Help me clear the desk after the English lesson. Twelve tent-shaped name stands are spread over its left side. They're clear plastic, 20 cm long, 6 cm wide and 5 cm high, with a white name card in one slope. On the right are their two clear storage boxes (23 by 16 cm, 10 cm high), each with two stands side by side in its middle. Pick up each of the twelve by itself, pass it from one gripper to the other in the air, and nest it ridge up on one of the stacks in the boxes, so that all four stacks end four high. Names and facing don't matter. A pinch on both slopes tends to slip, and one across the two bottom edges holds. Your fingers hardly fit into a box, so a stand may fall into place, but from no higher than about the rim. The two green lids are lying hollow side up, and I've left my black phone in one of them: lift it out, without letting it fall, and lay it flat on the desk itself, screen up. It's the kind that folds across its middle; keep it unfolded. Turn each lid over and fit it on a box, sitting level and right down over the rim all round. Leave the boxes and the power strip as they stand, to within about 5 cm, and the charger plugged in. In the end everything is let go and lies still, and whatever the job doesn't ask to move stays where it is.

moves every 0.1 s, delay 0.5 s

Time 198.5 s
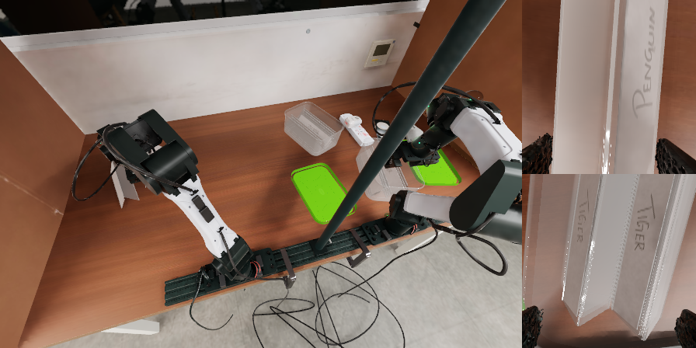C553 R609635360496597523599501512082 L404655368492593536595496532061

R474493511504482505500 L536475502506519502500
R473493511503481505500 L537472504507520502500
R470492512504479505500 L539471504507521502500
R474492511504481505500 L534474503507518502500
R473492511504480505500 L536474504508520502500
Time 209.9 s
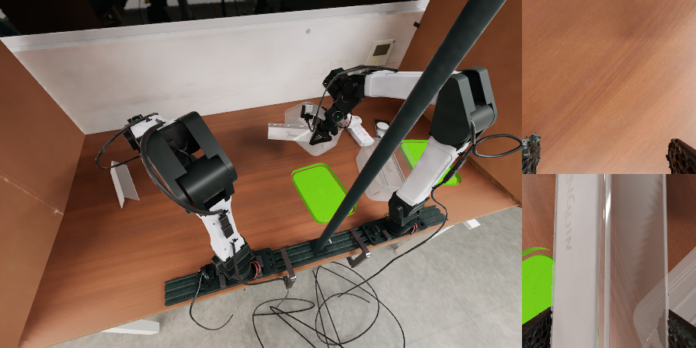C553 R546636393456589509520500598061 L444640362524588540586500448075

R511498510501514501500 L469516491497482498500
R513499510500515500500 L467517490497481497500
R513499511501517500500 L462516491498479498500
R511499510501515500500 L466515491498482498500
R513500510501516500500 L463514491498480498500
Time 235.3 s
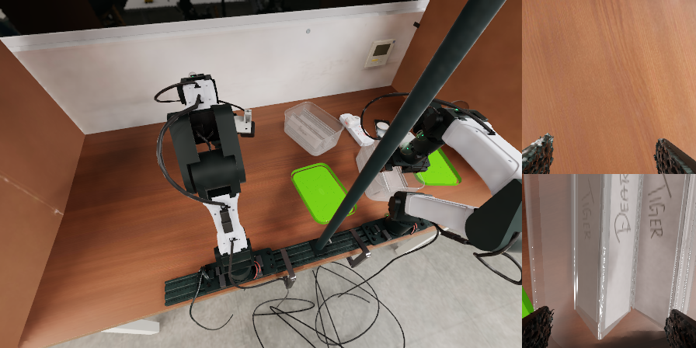C553 R605638358501597523600500495068 L481626379538587532497536407059

R485470507511514498494 L518498480520491502500
R486469509512515498494 L516498480520491502500
R487469509513515498494 L514500480519490502500
R487470510513515498494 L513500481519490502500
R487470511513515499494 L511501482520489502500
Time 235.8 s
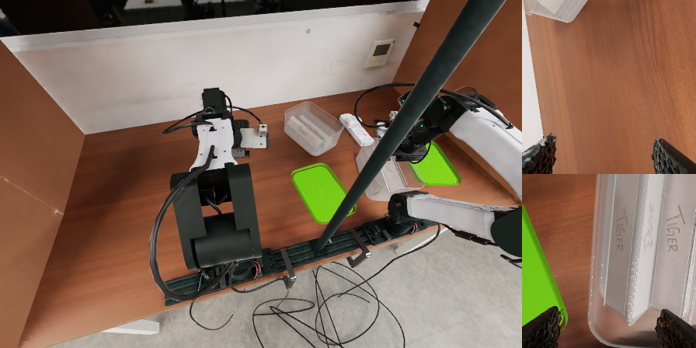C553 R597627360501595532600500498058 L490622373533571562500566425057

R487468512514515499494 L509500483521488502500
R487468512515514499494 L507501483521487503500
R488469512515513499494 L504502484519487503500
R490472511513512499494 L499503487516486502500
R493474510512511500494 L496503489514487502500
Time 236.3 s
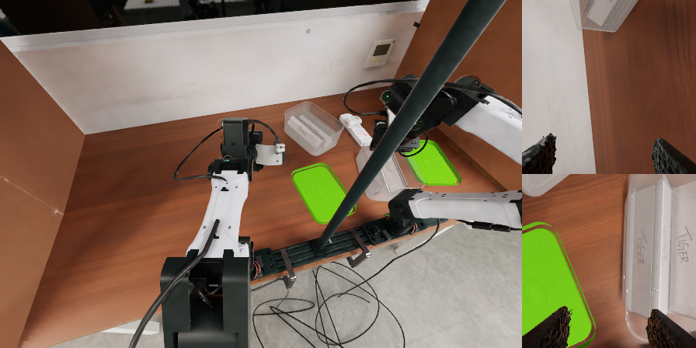C553 R587616362505590543600499492047 L498618367526547584500587451057

R498480509510509501494 L492504492509489501500
R499483508509508500494 L493505492507491501500
R498484506508506500494 L496503492508492501500
R497484506508505499494 L499503492508494502500
R498485506507505499495 L497504492506494502500
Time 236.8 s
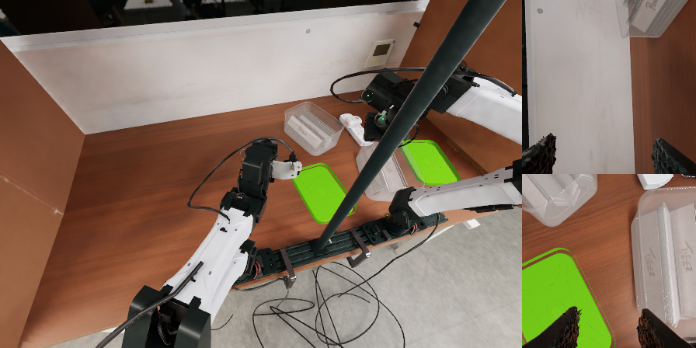C553 R579608365511585552599497483035 L506615361520520596500598479057

R498484506507505500500 L497504492506494502500
R498485506507504500500 L498505492506495502500
R498485505507504500500 L498507492505495502500
R500488504506503499500 L497509493503496502500
R501490504505503499500 L496509495501496501500
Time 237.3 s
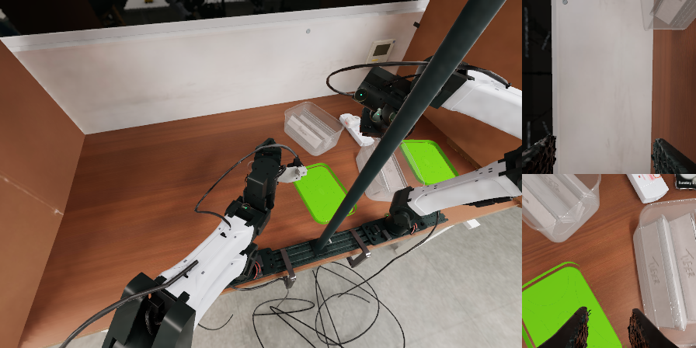C553 R576604367514581556597498478025 L507613360514508599500600492057

R503491504504502499500 L496508496
R503491504504502500500 L497507495
R503491503504502500500 L497506495
R503492503504502500500 L497505495
R503493503503501499500 L497504496
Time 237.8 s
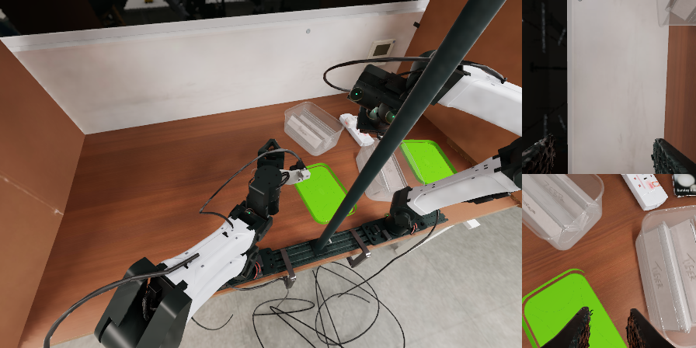C553 R574602368516579559597499475023 L507612358510500599499600500057

R502496502 L499502498
R501498501
hold
hold
hold
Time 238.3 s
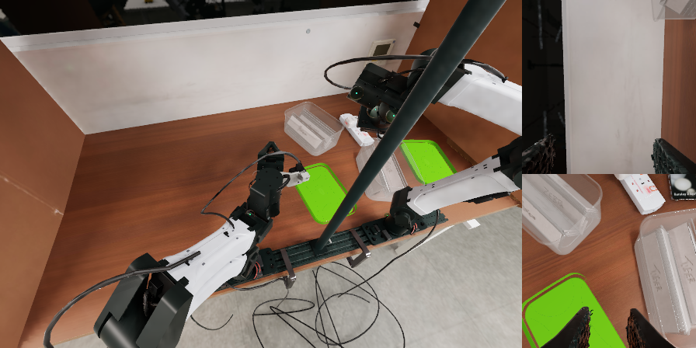C553 R574600368517578560597499474023 L507615358508502600498600498057

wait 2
R498510501499497500500
R497519503498494500500
R497534505496489499500
R499544504493486498500
R500547502492483496500
R499549501491481496500
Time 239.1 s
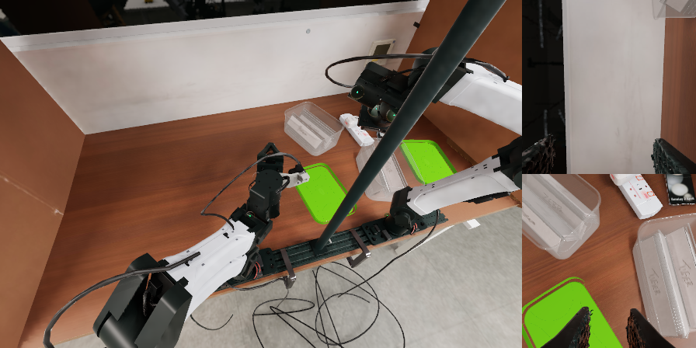C553 R574600369517577562596500474023 L506615357508501600498600499057

R498551501491480496500
R497552501490480496500
R498540498491483496500
R497540498492483497500
R494542501493483499500
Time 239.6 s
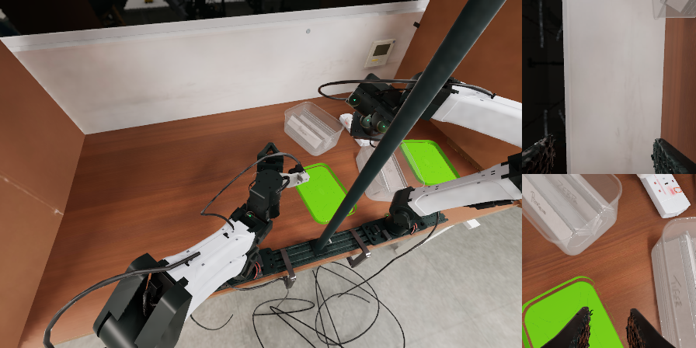C553 R572611372508578563599502486023 L506615357508501600498600499057

R496548500492482499500
R497540497492484499500
R497537496492485498500
R496534497493487499500
R497533497493488499500
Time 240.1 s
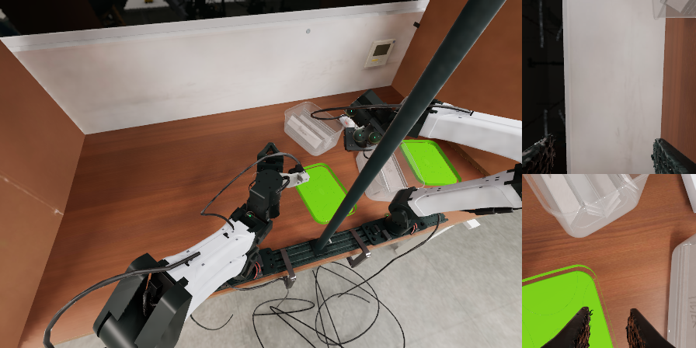C553 R570627375499581558600499504023 L506615357508501600498600499057

R498530496493489500500
R498525496494491500500
R499523495495492500500
R499521495495493501500
R500520496495494501500
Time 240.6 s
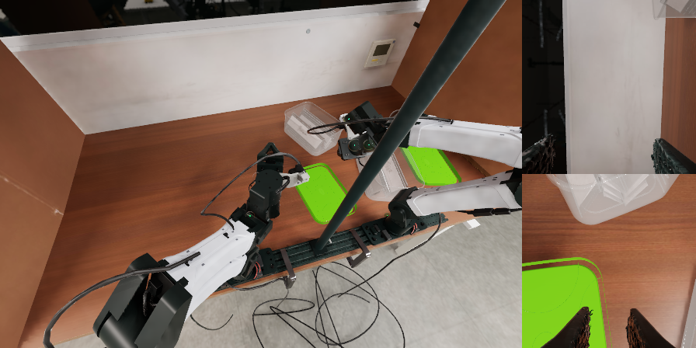C553 R569639377491584554598498519023 L506615357508501600498600499057

R500519496495495501500
R500519495496495501500
R500517495496496501500
R501514494496497501500
R501511495496498501500
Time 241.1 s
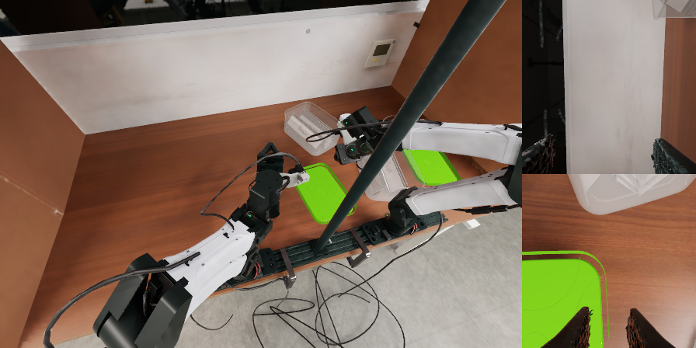C553 R568645378487585550596498528023 L506615357508501600498600499057

R501510495497498501500
R502510495497498501500
R502509495497498501500
R501507496497499501500
R499504497
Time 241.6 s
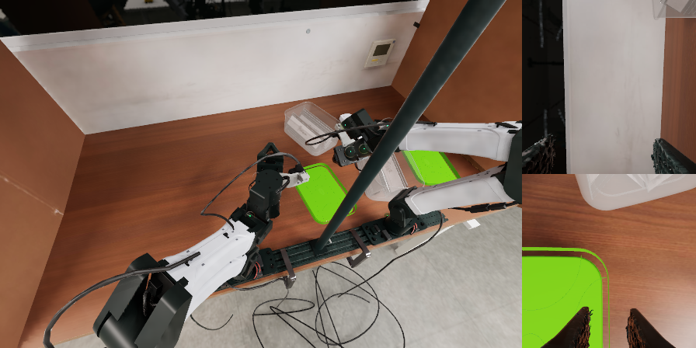C553 R568648378486586549595498531023 L506615357508501600498600499057

R499502499
R500502499
hold
hold
hold
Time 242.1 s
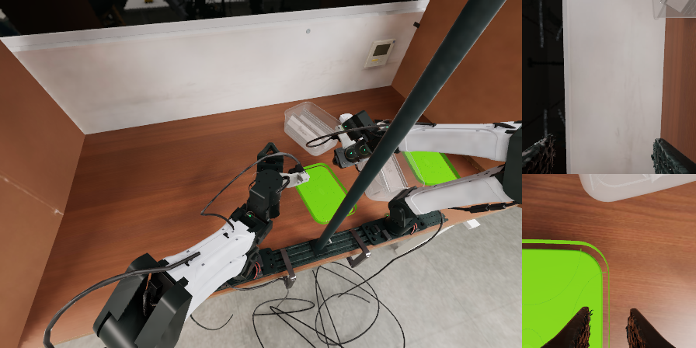C553 R568650377485587546595499532023 L506615357508501600498600499057

hold
R501508501
R501516501
R503529500
R503536500
R503533498
R503526497
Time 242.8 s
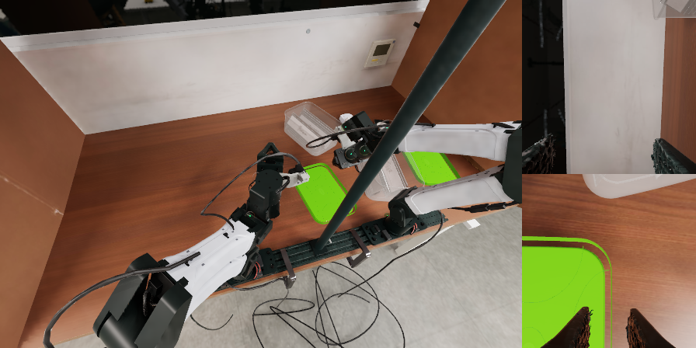C553 R568650377484587546594500533023 L506615357508501600498600499057

R502517498
R501513499
R501508499
R501504499
R501503498499499499494
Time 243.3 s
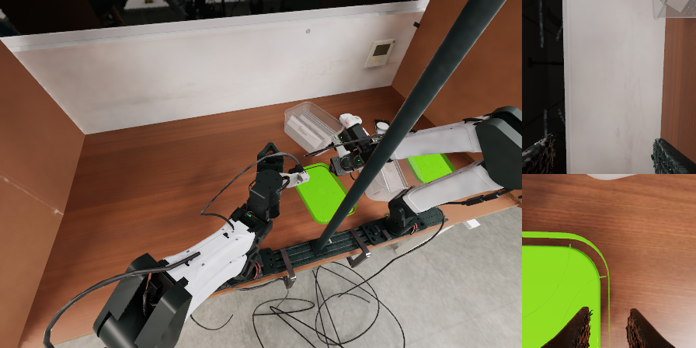C553 R568662377484587547595500532023 L506615357508501600498600499057

R501503498499499499494
R502503498499500499489
R503503498500500499490
R503503498500500499493
R504503497499500498495
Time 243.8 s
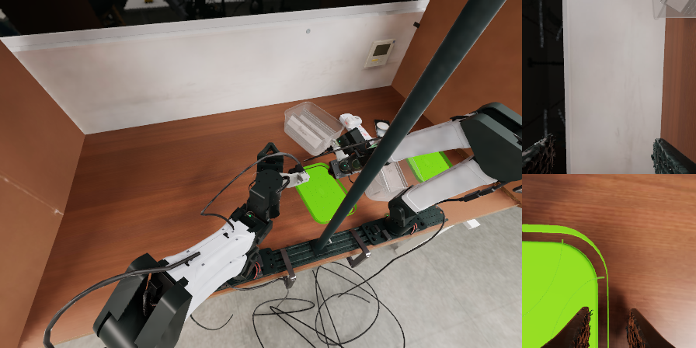C553 R568666378484587547595501532022 L506615357508501600498600499057

R503502498
hold
hold
hold
R501493500
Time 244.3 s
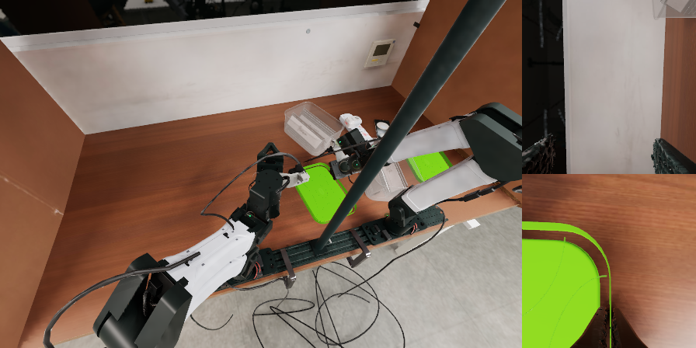C553 R568666377483587547594501533003 L506615357508501600498600499057

R501485500
R500470502
R497458506503501502500
R492446512506500504500
R486437519509500507500
R485433520510500507500
R487450517509500507500
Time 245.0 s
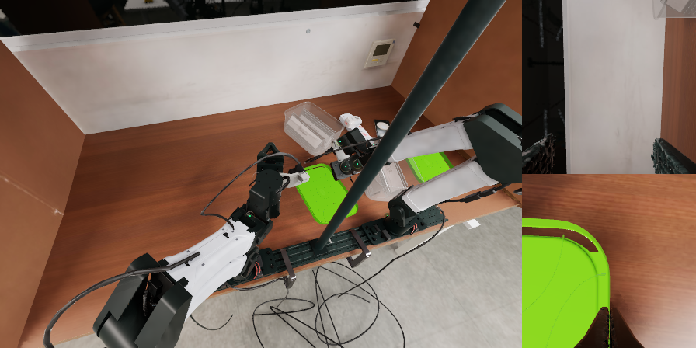C553 R570666375486589543594499533001 L506615357508501600498600499057

R487451517509501506500
R488448515507502505500
R485438519508503506500
R484448518508502507500
R481454522507505507500
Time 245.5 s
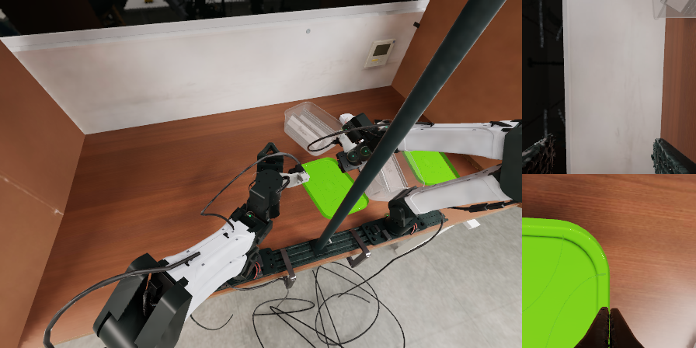C553 R571651374488591540594497533001 L506615357508501600498600499057

R478458525505507505500
R473454531506510505500
R478462523507508506500
R477466525506509506500 L503500501
R475466528505511505500 L506499502
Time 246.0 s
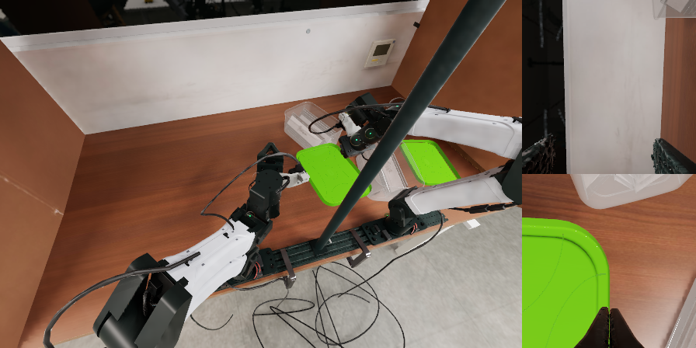C553 R570637377489590542595497531001 L506615357508501600498600499057

R468463536506513505500 L508500503
R475469527506510506500 L504501503
R475469527507511506500 L508499505
R474467528506512505500 L512496507
R469465533506512506500 L515497508
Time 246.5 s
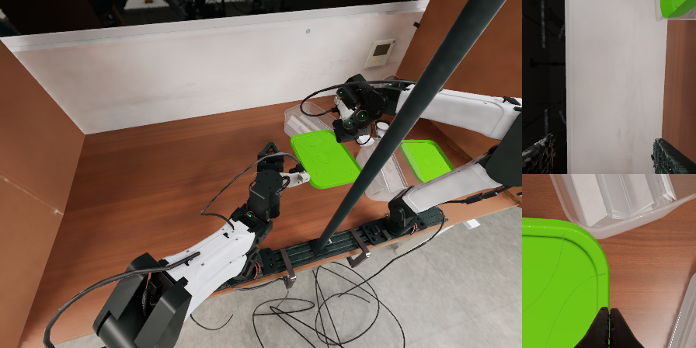C553 R564628386494590543597496522001 L507614357508500600499600500057

R475470527506510506500 L511492508
R478475523506509506500 L512488508
R479478520506509505500 L513485509503498499500
R478480520506508505500 L513487509
R479482518506507505500 L511488509
